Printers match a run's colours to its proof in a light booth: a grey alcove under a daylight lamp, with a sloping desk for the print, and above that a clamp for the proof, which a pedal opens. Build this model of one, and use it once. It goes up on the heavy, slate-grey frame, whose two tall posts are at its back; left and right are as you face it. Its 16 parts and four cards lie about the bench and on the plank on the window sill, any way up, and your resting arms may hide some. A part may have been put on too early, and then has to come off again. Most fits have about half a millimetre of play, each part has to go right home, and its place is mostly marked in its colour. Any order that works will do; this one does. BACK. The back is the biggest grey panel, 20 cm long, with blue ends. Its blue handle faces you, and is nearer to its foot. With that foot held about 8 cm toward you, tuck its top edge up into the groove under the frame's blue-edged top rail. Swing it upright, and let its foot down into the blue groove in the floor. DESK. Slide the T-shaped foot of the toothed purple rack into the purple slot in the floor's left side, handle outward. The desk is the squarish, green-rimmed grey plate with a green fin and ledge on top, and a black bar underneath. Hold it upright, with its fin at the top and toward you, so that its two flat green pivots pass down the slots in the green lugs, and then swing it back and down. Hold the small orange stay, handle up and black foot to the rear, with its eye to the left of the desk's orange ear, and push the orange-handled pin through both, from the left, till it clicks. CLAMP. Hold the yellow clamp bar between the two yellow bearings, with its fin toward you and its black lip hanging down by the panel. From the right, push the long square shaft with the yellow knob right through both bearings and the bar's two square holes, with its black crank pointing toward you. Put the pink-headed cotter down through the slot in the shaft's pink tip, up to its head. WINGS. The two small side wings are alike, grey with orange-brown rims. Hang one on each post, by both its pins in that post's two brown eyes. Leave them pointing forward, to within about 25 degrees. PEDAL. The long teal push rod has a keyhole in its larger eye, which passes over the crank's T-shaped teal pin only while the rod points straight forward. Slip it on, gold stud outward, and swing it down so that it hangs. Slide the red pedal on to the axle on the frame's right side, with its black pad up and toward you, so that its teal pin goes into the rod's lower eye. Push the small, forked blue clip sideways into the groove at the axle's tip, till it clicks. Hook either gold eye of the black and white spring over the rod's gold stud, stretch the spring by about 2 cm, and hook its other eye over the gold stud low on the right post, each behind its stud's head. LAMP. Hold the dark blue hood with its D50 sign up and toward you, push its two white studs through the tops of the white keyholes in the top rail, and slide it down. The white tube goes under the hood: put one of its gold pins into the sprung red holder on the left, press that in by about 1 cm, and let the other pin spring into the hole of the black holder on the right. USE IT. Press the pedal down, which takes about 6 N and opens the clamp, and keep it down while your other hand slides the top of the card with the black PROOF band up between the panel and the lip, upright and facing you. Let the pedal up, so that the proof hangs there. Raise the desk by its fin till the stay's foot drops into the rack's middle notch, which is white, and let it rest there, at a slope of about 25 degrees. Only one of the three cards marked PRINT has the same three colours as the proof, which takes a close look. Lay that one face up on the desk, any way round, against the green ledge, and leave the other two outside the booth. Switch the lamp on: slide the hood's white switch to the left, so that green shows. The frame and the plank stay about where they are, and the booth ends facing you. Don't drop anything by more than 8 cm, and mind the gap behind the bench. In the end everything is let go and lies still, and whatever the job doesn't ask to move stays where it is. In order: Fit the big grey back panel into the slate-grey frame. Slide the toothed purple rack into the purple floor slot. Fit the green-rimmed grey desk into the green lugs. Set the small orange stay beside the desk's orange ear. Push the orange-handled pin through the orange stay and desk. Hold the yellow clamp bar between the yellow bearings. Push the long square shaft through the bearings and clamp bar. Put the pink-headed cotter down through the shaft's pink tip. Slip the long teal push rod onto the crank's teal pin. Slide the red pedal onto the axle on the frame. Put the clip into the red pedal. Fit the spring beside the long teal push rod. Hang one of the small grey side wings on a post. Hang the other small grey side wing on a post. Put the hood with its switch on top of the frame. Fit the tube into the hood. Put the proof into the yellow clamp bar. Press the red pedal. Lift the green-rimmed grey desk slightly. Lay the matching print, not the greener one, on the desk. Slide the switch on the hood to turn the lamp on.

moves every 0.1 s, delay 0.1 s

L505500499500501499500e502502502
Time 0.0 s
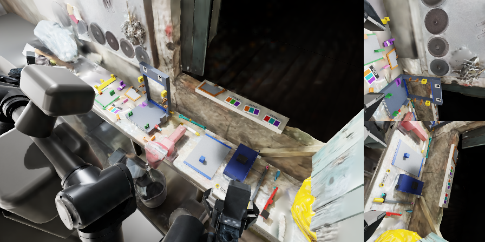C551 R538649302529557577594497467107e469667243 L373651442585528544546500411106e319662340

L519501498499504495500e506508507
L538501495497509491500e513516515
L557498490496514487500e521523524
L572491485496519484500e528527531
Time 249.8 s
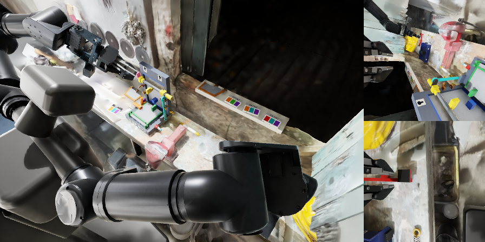C551 R585695308514598515425501566019e525580279 L456616402582554481522500598020e331590423

R501505500
R501505501
R501505501
R501504501500501499500
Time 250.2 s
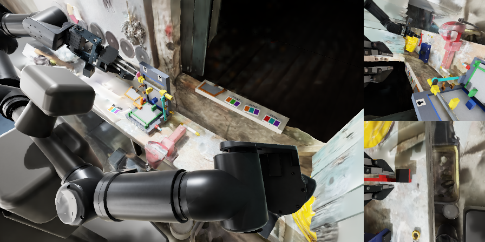C551 R585697308514598514425501566019e526581280 L456616402582554481522500598020e331590423

R500503501
R500503501
R499503500
R500503500
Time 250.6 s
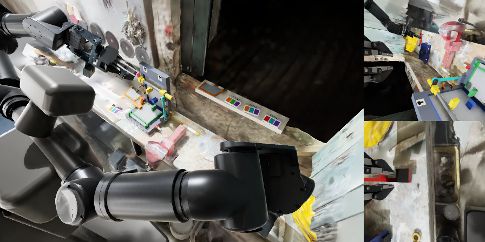C551 R585698309515598514425502566019e526582280 L456616402582554481522500598020e331590423

R500503500
R501503500
R501503500
R500503501
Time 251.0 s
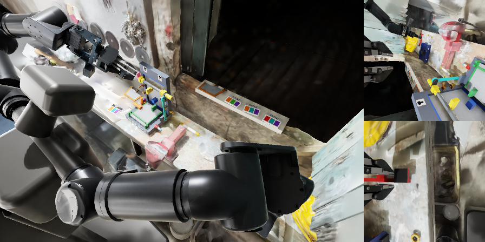C551 R585699309515598514425502566019e526582280 L456616402582554481522500598020e331590423

R500503501
R501502500
R501502500
R500503501
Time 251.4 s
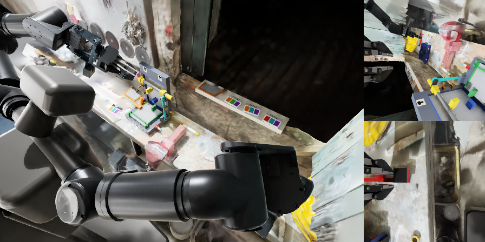C551 R586699309515598514425502566019e527583281 L456616402582554481522500598020e331590423

R500502501
R500501500500500500480
R501501500500500500480
R500501500501500500489
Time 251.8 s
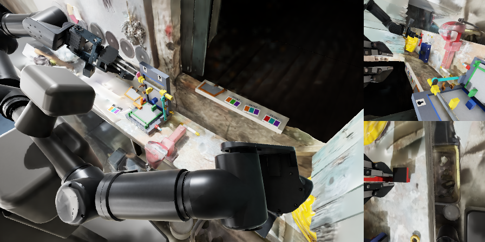C551 R586700309515598514425502566009e527583281 L456616402582554481522500598020e331590423

R500501500500500500493
R500501499500500500493
R499501499500500500493
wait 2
R500490499
R501480500
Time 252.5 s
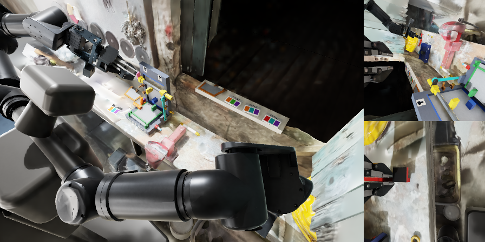C551 R586700309515598514425502566008e526582281 L456616402582554481522500598020e331590423

R501464502
R498453505
R491451512
R484453518
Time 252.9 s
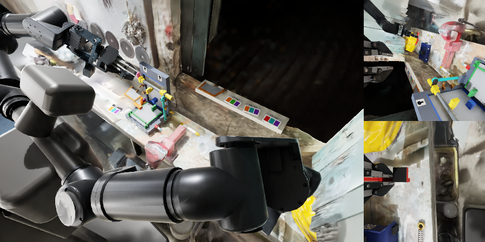C551 R584687309514598514425502566008e523575279 L456616402582554481522500598020e331590423

R489471512
R498488505
R500499498
hold
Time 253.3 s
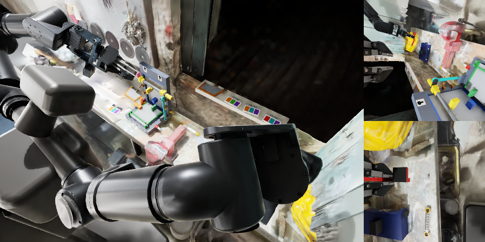C551 R580678313515598515425502566008e519568278 L456616402582554481522500598020e331590423

hold
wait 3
R497500508502500499493e500499499
R487501532505499499493e500499502
R472500562510499500493e500499506
